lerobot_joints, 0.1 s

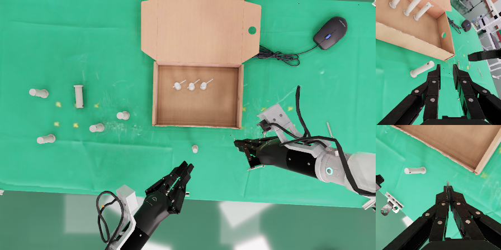R joints 75 -54 -53 61 -92 -65 70, 378 -120 99, 6 51 -86, 45 -78 -44, 2. L joints -33 56 90 -71 107 -50 -103, 317 12 110, 73 -57 -37, -16 -67 72, 19. Camera 455 -1 871, -4 1 -100, 1 -100 -1
{"right_j1.pos": 74.9, "right_j2.pos": -53.8, "right_j3.pos": -53.4, "right_j4.pos": 61.3, "right_j5.pos": -91.5, "right_j6.pos": -65.3, "right_j7.pos": 70.1, "right_grip.pos": 2, "left_j1.pos": -33.4, "left_j2.pos": 55.5, "left_j3.pos": 90.5, "left_j4.pos": -70.5, "left_j5.pos": 107.0, "left_j6.pos": -49.7, "left_j7.pos": -102.7, "left_grip.pos": 18}

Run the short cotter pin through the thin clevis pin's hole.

{"right_j1.pos": 69.0, "right_j2.pos": -52.6, "right_j3.pos": -50.7, "right_j4.pos": 66.8, "right_j5.pos": -88.8, "right_j6.pos": -60.5, "right_j7.pos": 89.5, "right_grip.pos": 0, "left_j1.pos": -33.4, "left_j2.pos": 55.5, "left_j3.pos": 90.5, "left_j4.pos": -70.4, "left_j5.pos": 107.2, "left_j6.pos": -49.9, "left_j7.pos": -102.6, "left_grip.pos": 17}
